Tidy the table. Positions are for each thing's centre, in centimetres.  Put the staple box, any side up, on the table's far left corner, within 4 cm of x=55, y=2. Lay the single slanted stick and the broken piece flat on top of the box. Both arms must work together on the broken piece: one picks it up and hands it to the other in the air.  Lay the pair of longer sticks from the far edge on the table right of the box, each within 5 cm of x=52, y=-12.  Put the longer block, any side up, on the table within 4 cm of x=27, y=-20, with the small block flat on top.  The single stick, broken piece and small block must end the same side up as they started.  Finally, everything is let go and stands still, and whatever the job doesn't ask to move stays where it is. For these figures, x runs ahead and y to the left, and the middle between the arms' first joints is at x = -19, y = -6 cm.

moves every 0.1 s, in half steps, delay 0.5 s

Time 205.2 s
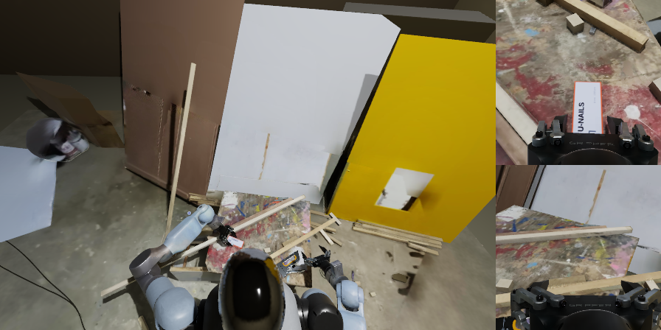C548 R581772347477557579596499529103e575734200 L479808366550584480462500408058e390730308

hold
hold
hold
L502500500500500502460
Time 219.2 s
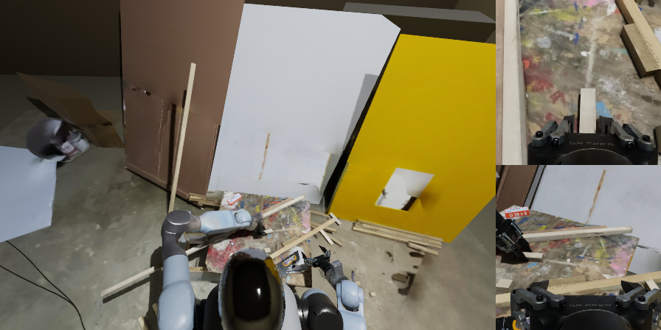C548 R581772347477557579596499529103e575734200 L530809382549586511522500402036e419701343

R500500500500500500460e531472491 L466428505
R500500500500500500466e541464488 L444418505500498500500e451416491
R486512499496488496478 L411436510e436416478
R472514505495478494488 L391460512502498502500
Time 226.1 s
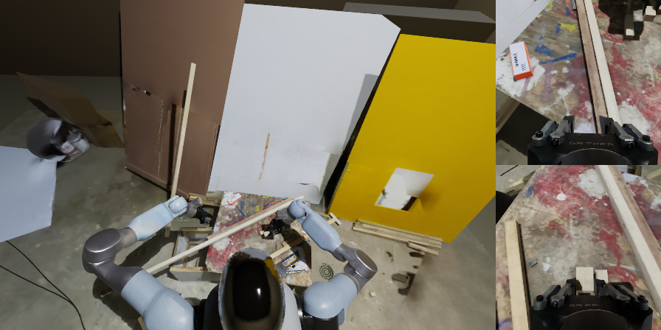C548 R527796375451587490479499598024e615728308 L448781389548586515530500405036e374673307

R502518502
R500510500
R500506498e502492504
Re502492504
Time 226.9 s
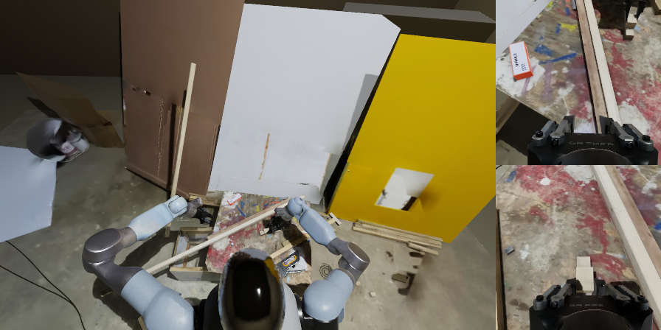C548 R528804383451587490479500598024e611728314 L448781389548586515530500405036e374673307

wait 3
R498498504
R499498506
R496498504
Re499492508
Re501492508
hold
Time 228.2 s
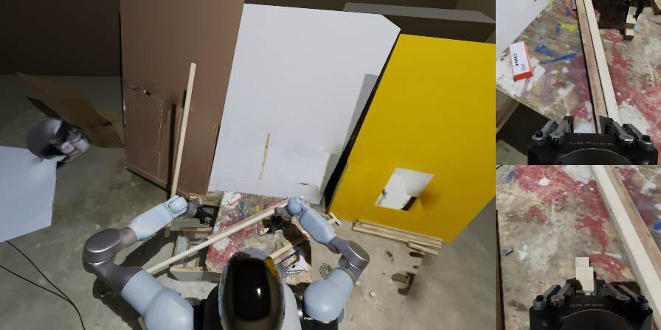C548 R527805383451587490479500598024e612726315 L448781389548586515530500405036e374673307

hold
hold
hold
hold
R500500500500498500514
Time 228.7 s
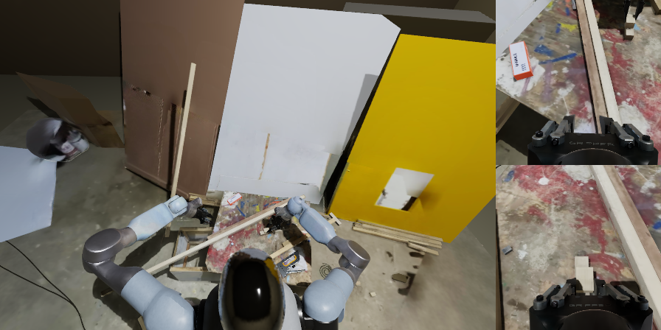C548 R527805383451587490479500598024e612726315 L448781389548586515530500405036e374673307

R500498500500498500514
R500500502500500500512
R500500500500500500505
hold
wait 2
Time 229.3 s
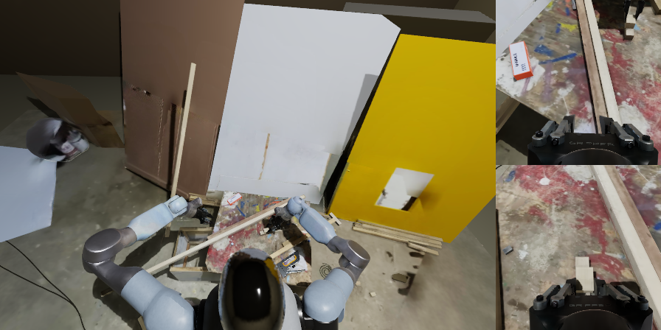C548 R527804383451587490479500598029e612726315 L448781389548586515530500405036e374673307

R507476509498506498536
R514452517498512498536
R518448546499530494526
R522466564497546490509
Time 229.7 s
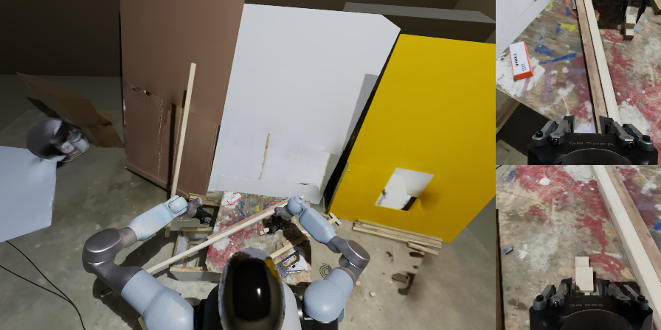C548 R527804383451587490479500598037e612726316 L448781389548586515530500405036e374673307

R518482565497548490500
R516492561497544492500e497492510
R510498541499530494500e497492510
R510500525500518496500
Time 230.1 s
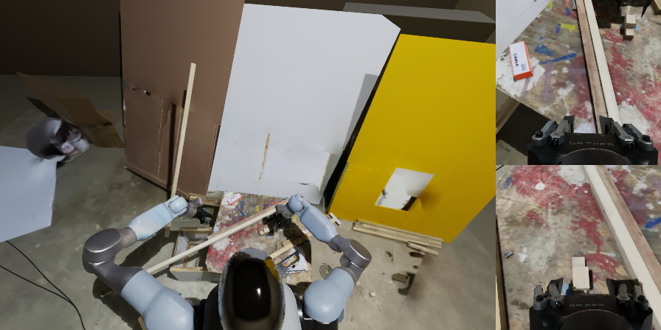C548 R529799386452587492487502599068e612724316 L448781389548586515530500405036e374673307

R503500516498512498500
R504498518500512498500
R506498520500512498500
R506498518500512498500
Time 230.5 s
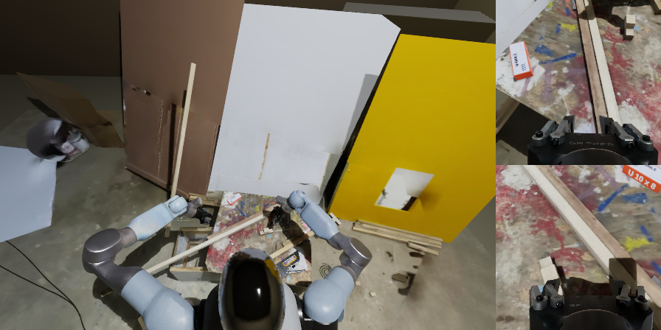C548 R533796398457590505519504598072e612723317 L448781389548586515530500405036e374673307

R512500521499514494500e522382542
R522502522499514490500e512396539
R521502526499518492500
R519500532499522492500
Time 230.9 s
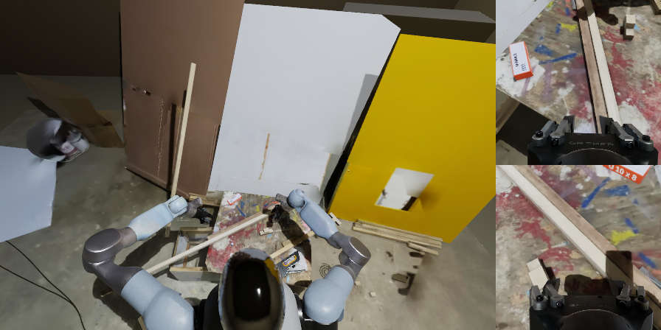C548 R534796402459591508528504596072e612720319 L448781389548586515530500405036e374673307

R520500540499526490500
R522498546499530490500
R527502550499534490500
R527502554497536488500
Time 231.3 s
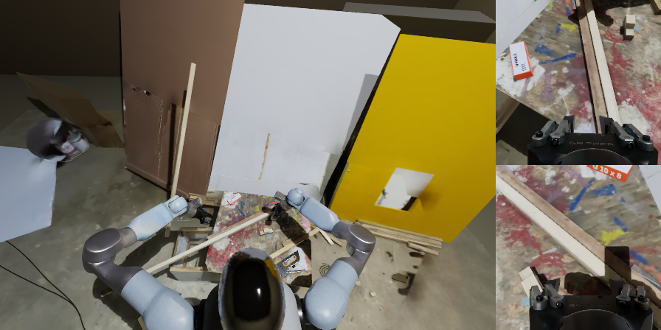C548 R534796405461592511539505592072e614703326 L448781389548586515530500405036e374673307

R523504556497538488500e436436546
R526504564499540488500
R528520566499542488500
R524532566497542488500e416492544
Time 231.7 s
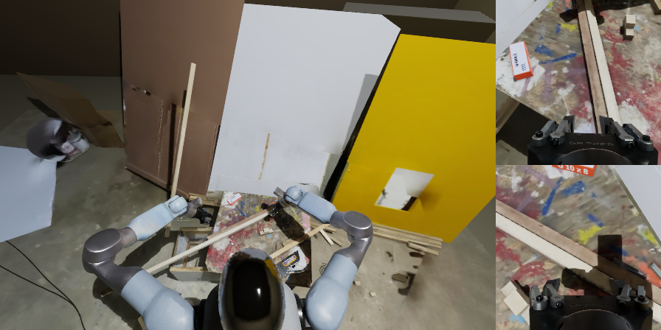C548 R536796413468593516557505582072e609688334 L448781389548586515530500405036e374673307

R516538547499526492500e429502535
R513536535501510494500
R511524515
R502510502
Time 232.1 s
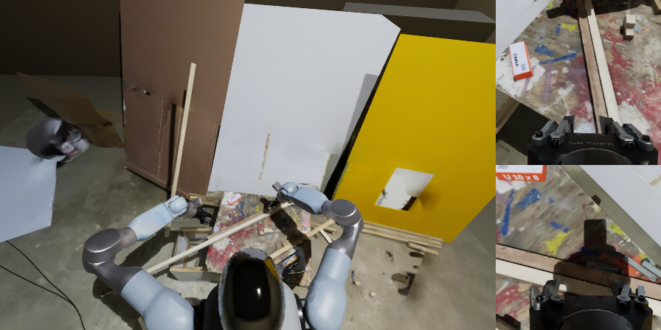C548 R539798424480596521578503562072e597678342 L448781389548586515530500405036e374673307

hold
hold
hold
R502512502500504500500
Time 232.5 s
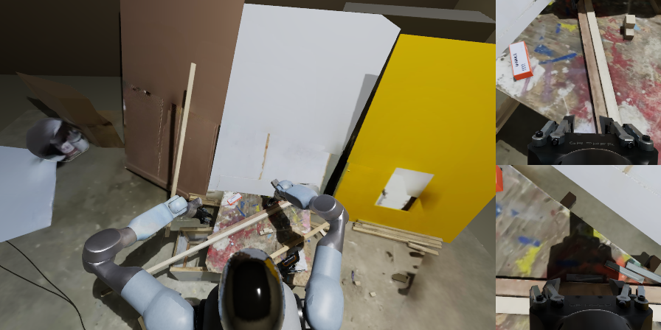C548 R541804432487597523587500549072e585679348 L448781389548586515530500405036e374673307

R501524506500510500500
R499528506500508500500
R495522507e469496511
R499516506e467486511
R505510508
R505504506
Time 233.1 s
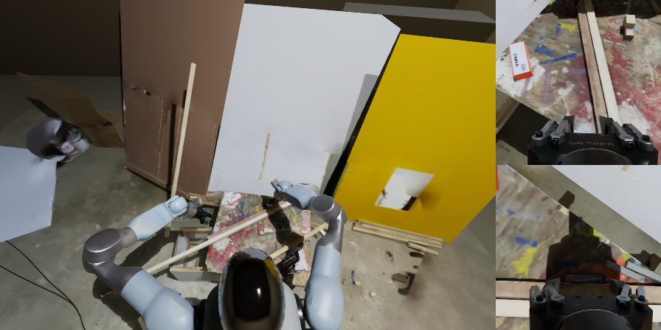C548 R542806432488597522588500547072e584680349 L448781389548586515530500405036e374673307

hold
hold
hold
R498502500502500500460
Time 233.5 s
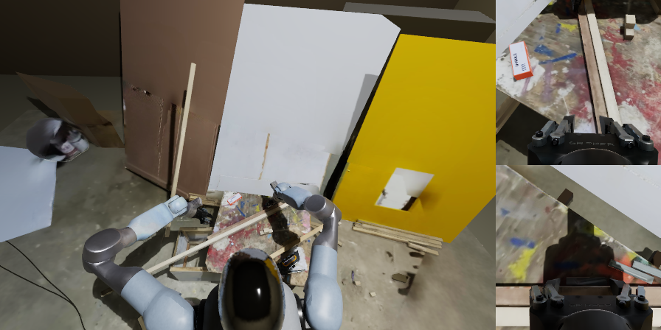C548 R541811433488597522590501545072e579681351 L448781389548586515530500405036e374673307

R498500500502500500460
R500500498500500500460
R500500500500500500460
R500500500500500500460
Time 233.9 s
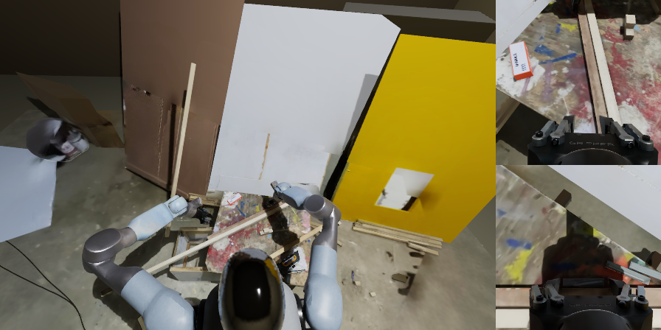C548 R541811433489597523590500544072e579681351 L448781389548586515530500405036e374673307

R500500500500500500460
hold
hold
hold
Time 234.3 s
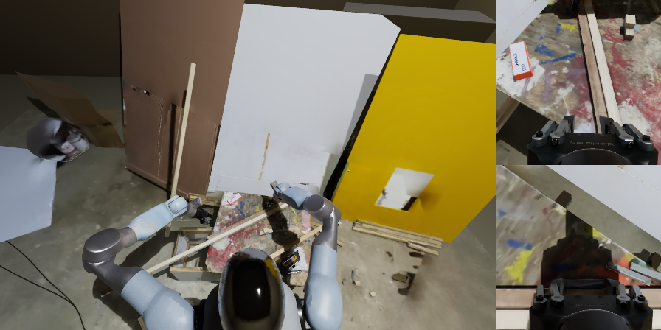C548 R541811433489597524590500545060e579681351 L448781389548586515530500405036e374673307

hold
R498478502
R496456504
R465432517504498502490
R438424522506494503490e470446505
R396450526509490505490e447470513
R380478529511488505490
R370496526511488507490
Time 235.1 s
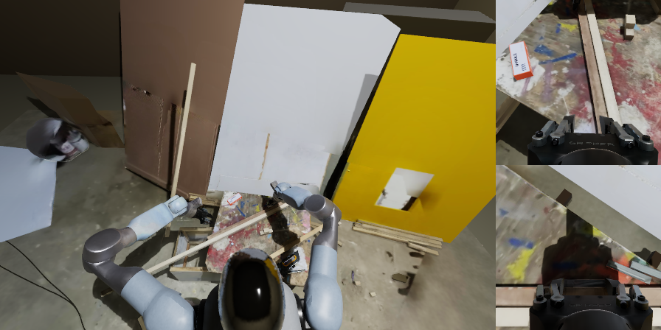C548 R541809433489597523590500545060e579680351 L448781389548586515530500405036e374673307

R372498530513490507490
R372498532513490507490
R370498530513490507490
R382500529511490507490e444550503
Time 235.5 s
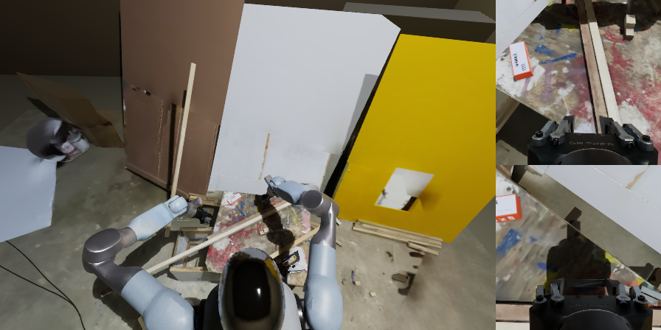C548 R526798437485595526587500549060e573673352 L448781389548586515530500405036e374673307

R394500526511492507490e448554501
R424512521507496507490
R441518518506496503490
R471522513
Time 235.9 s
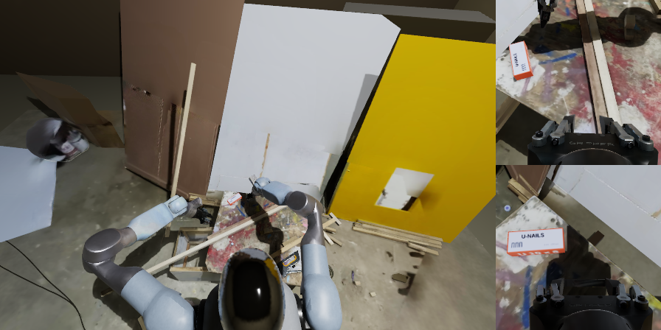C548 R500798442478592532583500556060e559679354 L448781389548586515530500405036e374673307

R483522508
R494518505
R496514502
R500506504
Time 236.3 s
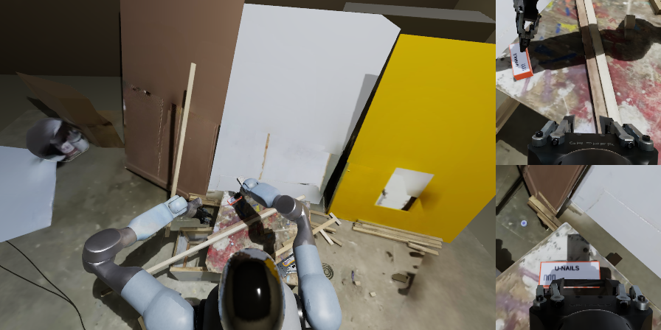C548 R480799446473589536580500560060e549688355 L448781389548586515530500405036e374673307

hold
hold
hold
hold
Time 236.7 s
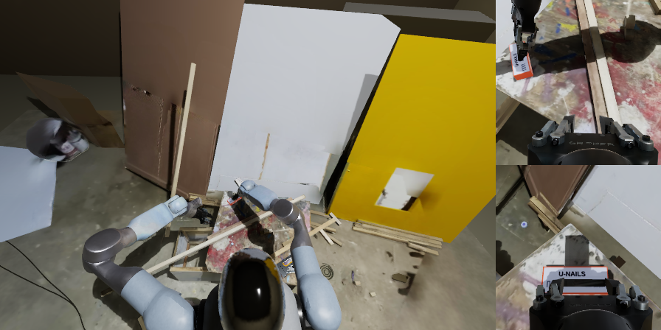C548 R477804447472589537579500561060e546695354 L448781389548586515530500405036e374673307

R500498502500500502514
R500498500500500502514
R500498500502500500513
R498498500502498500505
R500474496
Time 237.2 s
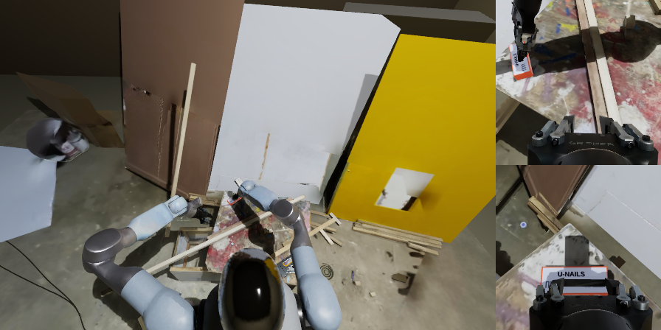C548 R477804447472589537580500561060e546697354 L448781389548586515530500405036e374673307

R507452493
R506464495
R497490492
R497504492
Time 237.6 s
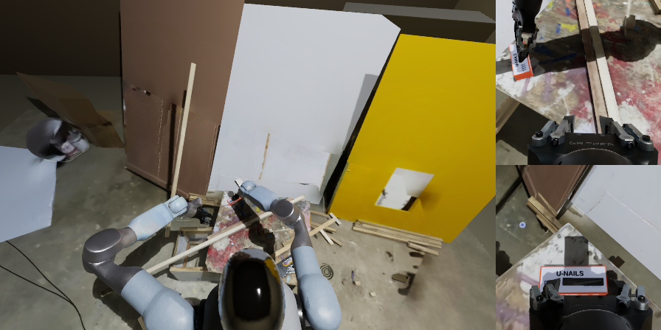C548 R477804447472589537580500561073e547696354 L448781389548586515530500405036e374673307

hold
hold
hold
R522488494500494498460
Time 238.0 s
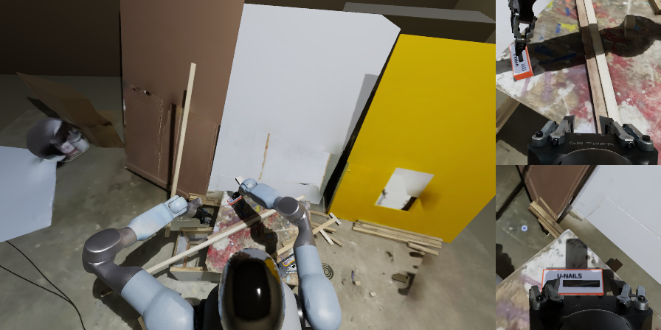C548 R478798447471588538579500561073e551692354 L448781389548586515530500405036e374673307

R541476490500488496460
R578476495501476492460
R598490491503464490474
R620500493503460488485
R624500492503460486493
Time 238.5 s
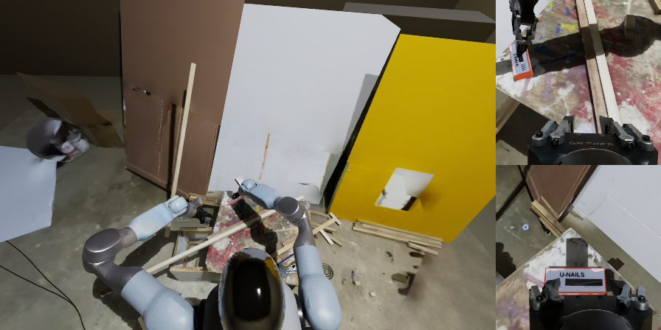C548 R478798446471588537579500562068e552691354 L448781389548586515530500405036e374673307

R624498494505458486500
R626500494503458486500e557492489
R628502494503458486500e555502487
R622500499503460490500
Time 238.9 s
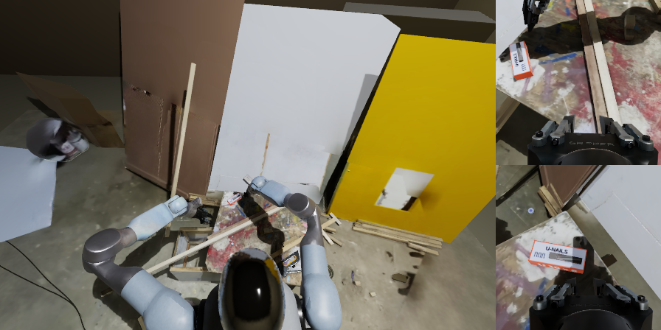C548 R495795444469590532564495576023e562684354 L448781389548586515530500405036e374673307

R624502496503460488500
R629502500505460486500
R609520504505464487500
R587540504503470490500e506558497
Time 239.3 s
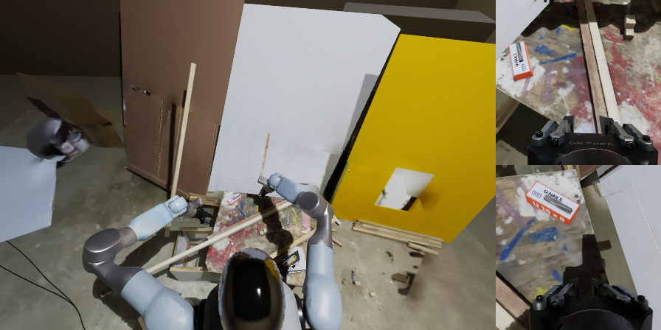C548 R520796442470592524536487592019e573679352 L448781389548586515530500405036e374673307

R545548504499484494500e494562501
R511538509
R495520507
R498506502
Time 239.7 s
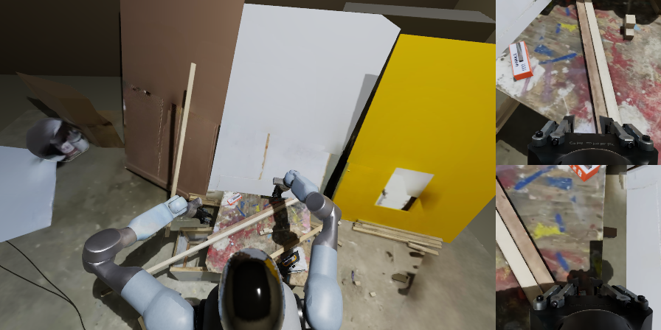C548 R541796441471594518508484598019e579680351 L448781389548586515530500405036e374673307

hold
hold
hold
hold
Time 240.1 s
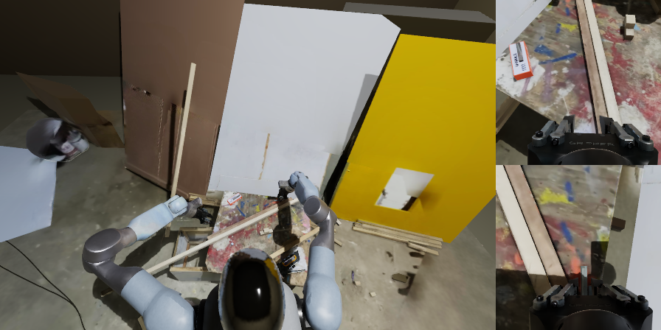C548 R552805442473595515495483598019e578690351 L448781389548586515530500405036e374673307

R494512501
R492524501500504500500
R494526501
R496520502
R496514504
R496512502
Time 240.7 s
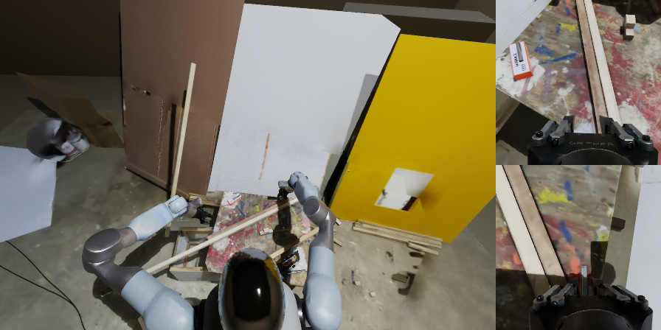C548 R552805442473595515495483598019e577691351 L448781389548586515530500405036e374673307

R500506502
hold
hold
hold
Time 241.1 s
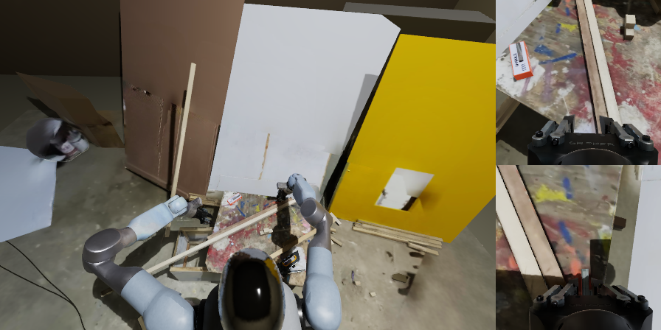C548 R550809443473595516496483598019e575695351 L448781389548586515530500405036e374673307

hold
R500502500500500498482
R500502500500500498482
R500500500500500500490
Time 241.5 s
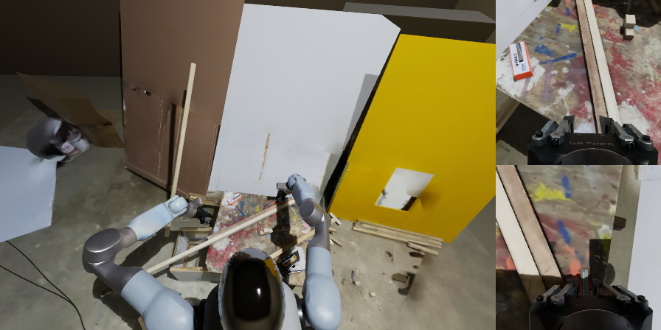C548 R550810443473595516497483598019e574696351 L448781389548586515530500405036e374673307

R502500500500500500491
R502500500500500500491
R502500500500500500491
hold
hold
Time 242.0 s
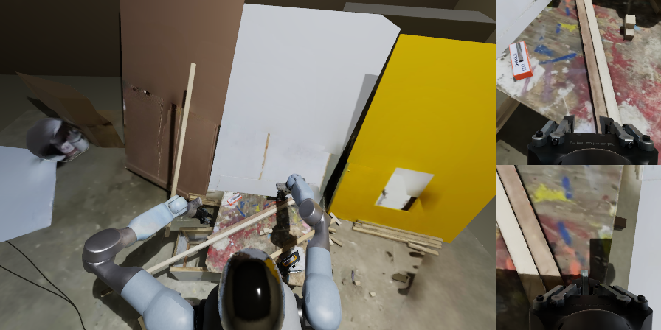C548 R549811443474595516496483598010e574696351 L448781389548586515530500405036e374673307

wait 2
R498480502
R496458502
R463440510502502500491
R430438509502504500491
R390462504502502502491
R370484504504504502491
R363498501e457512508
R366498503502504500491e450524507
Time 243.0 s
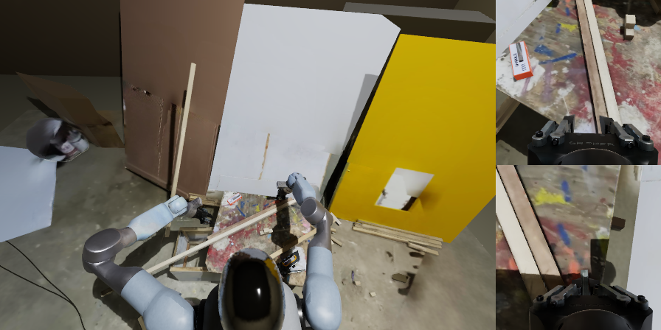C548 R549806443474595516497483598010e574692351 L448781389548586515530500405036e374673307

R382510505502506504491
R400520503502504502491
R442534503
R466538505
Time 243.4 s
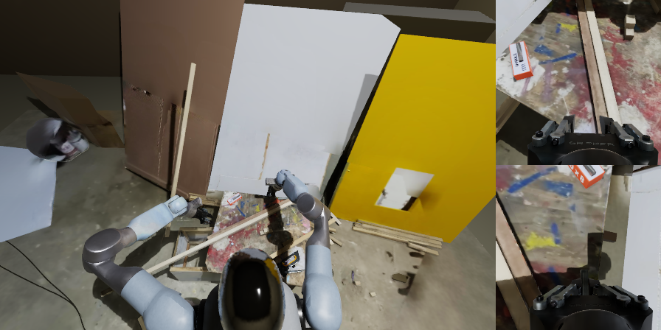C548 R529800445475595519500481598010e569686353 L448781389548586515530500405036e374673307

R491534507
R496526504e491534495
R498518504e500526496
R494514501
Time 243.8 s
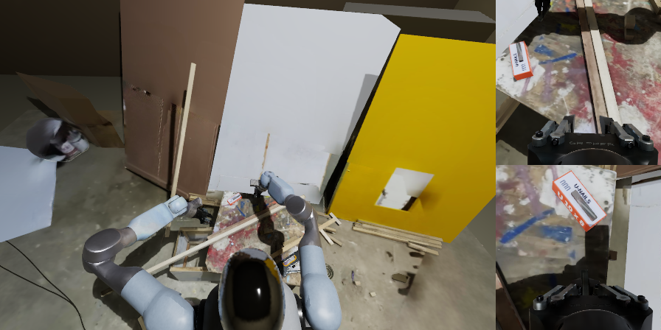C548 R509802445475595520503480598010e559691354 L448781389548586515530500405036e374673307

R496506502
hold
hold
R496498498
